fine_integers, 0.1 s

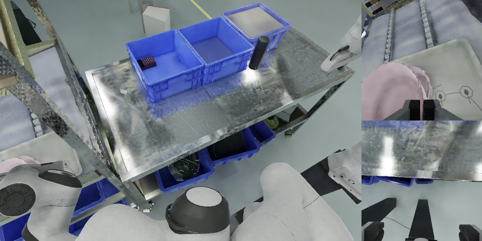R 325 -248 316, -2 2 -100, 2 -100 -2, 78. L 487 943 240, 66 29 -69, -1 -92 -39, 4. Camera 64 586 881, 48 -25 -84, -45 -89 0
32508,-24811,31614,-31179,-308,290,7800,48698,94262,23984,-25878,2061,-9739,357

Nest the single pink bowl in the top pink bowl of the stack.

32505,-24813,31610,-31179,-308,292,7800,52100,96075,22428,-25530,2535,-10213,0
